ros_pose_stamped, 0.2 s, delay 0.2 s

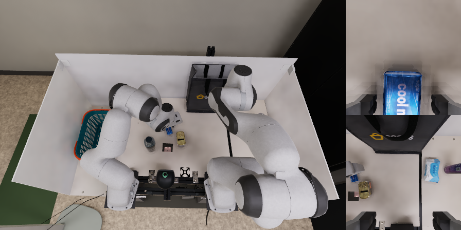R 336 -279 418, 3 -2 -100, 1 -100 2, 62. L 386 28 18, 0 -2 -100, 36 -93 2, 60. Camera -192 -5 1287, 47 0 -88, 2 -100 1
right_pose: {position: {x: 0.3362, y: -0.2795, z: 0.4177}, orientation: {x: 1.000, y: 0.004, z: 0.014, w: 0.012}}
right_gripper: {position: 0.0622}
left_pose: {position: {x: 0.3859, y: 0.0277, z: 0.0183}, orientation: {x: 0.983, y: 0.183, z: -0.004, w: 0.010}}
left_gripper: {position: 0.0602}

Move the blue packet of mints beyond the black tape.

right_pose: {position: {x: 0.3869, y: -0.1903, z: 0.3337}, orientation: {x: 0.999, y: 0.052, z: 0.011, w: 0.008}}
right_gripper: {position: 0.0687}
left_pose: {position: {x: 0.3817, y: 0.0859, z: 0.1243}, orientation: {x: 0.983, y: 0.183, z: -0.008, w: 0.006}}
left_gripper: {position: 0.0599}
